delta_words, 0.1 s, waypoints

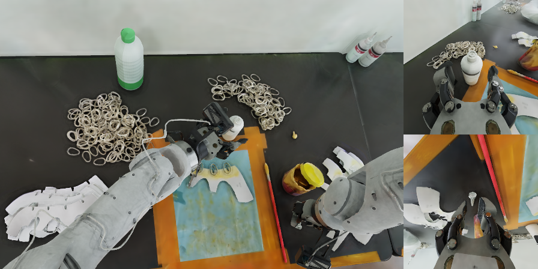R 382 866 110, 0 100 0, -93 0 37, 27. L 205 829 328, 78 23 59, 61 0 -80, 76. Camera 885, 14 93 34, 99 -15 0

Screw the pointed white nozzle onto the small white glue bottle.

R left 1 down 3 tipnear 1 close 1 L right 6 down 2 away 4 ccw 1 open 1
